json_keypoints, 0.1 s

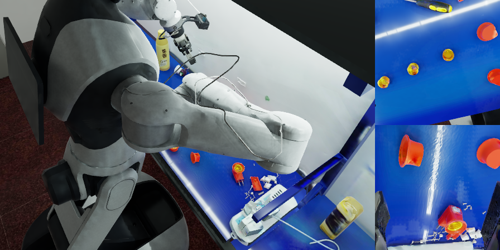R 238 -111 122, 15 7 -99, 98 16 16, 85. L 391 176 240, 37 -11 -92, -28 -96 0, 120. Camera -170 -635 941, 37 54 -75, 82 -57 0
{"right": {"points": [220.7, -119.0, 240.8, 187.0, -118.7, 114.1, 289.8, -102.3, 130.6]}, "left": {"points": [346.2, 188.4, 350.7, 371.4, 108.3, 240.0, 410.8, 242.8, 240.4]}}

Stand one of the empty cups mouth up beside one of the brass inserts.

{"right": {"points": [206.7, -117.4, 228.0, 179.8, -127.8, 101.8, 270.0, -96.0, 117.2]}, "left": {"points": [346.3, 188.5, 350.8, 371.4, 108.4, 240.1, 410.8, 242.9, 240.4]}}
